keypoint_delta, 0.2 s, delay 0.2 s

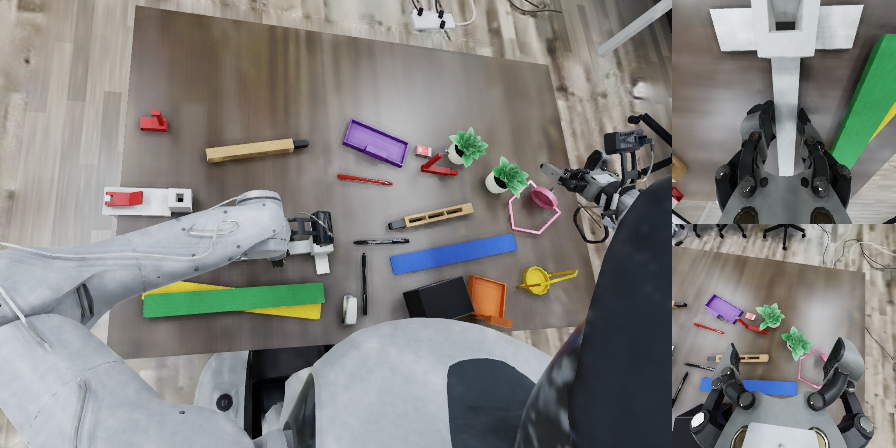R 657 608 335, -21 56 80, 97 0 25, 121. L 101 860 165, 25 97 4, 15 0 -99, 30. Camera 875, 25 94 25, 97 -26 0

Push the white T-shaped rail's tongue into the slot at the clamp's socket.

L500486499496499529505499470
